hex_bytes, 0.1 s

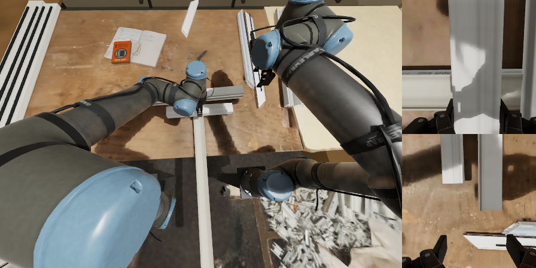R 278 506 421, -1 100 0, -6 0 100, 82. L 11 690 347, 4 100 0, -7 0 100, 57. Camera 737, 3 96 28, 100 -3 0

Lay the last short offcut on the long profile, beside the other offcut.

8008008008008008000E68037FE81E800800800CF1
